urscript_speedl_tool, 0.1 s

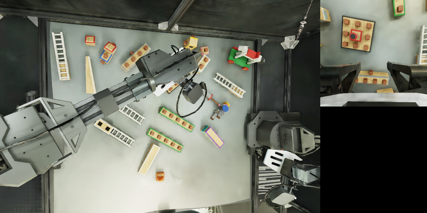R 470 514 -174, -1 100 -1, 94 1 -35, 34. L 143 592 87, 1 100 0, -66 0 -75, 49. Camera 711, 24 97 -4, 97 -24 0

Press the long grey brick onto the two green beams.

speedl(in_tool([0.000, 0.000, 0.000, 0.00, 0.00, 0.00]), a=5) # right
rq_move(91) # right
speedl(in_tool([-0.255, -0.030, -0.005, 0.01, 0.00, 0.19]), a=5) # left
rq_move(21) # left
